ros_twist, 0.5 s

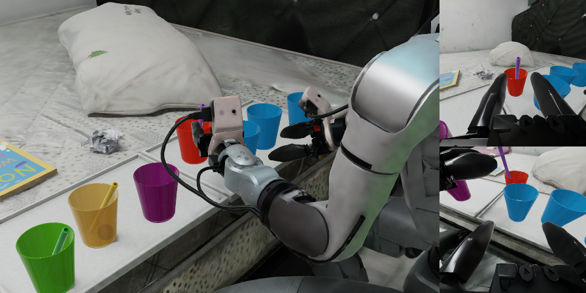R 305 -79 77, 84 39 -38, 42 -91 1, 78. L 380 39 133, 89 -45 2, -45 -89 -4, 41. Camera -181 583 513, 61 -63 -48, -71 -70 0

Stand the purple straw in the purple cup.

right_twist: {linear: {x: -0.007, y: -0.004, z: 0.002}, angular: {x: 0.00, y: 0.00, z: 0.00}}
right_gripper: {position: 0.078}
left_twist: {linear: {x: 0.008, y: -0.007, z: 0.000}, angular: {x: -0.01, y: -0.02, z: -0.03}}
left_gripper: {position: 0.040}
